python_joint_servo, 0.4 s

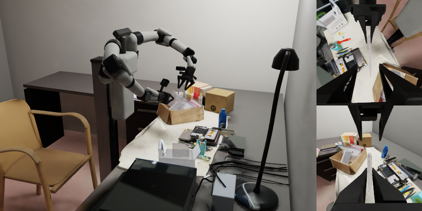R joints -75 57 -112 -123 51 -24 9, 303 24 250, 42 86 -30, 90 -44 0, 13. L joints -82 66 -79 -108 32 -6 -72, 347 105 300, -26 -51 -82, -88 47 -1, 55. Camera 832 -1654 846, -32 88 -34, 94 34 0
right.servo_j([-1.301, 0.995, -1.953, -2.153, 0.893, -0.412, 0.152])
right.gripper.move(0.013)
left.servo_j([-1.427, 1.149, -1.387, -1.888, 0.551, -0.108, -1.257])
left.gripper.move(0.055)

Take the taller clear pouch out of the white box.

right.gripper.move(0.000)
left.servo_j([-1.406, 1.127, -1.428, -1.912, 0.519, -0.088, -1.190])
left.gripper.move(0.046)
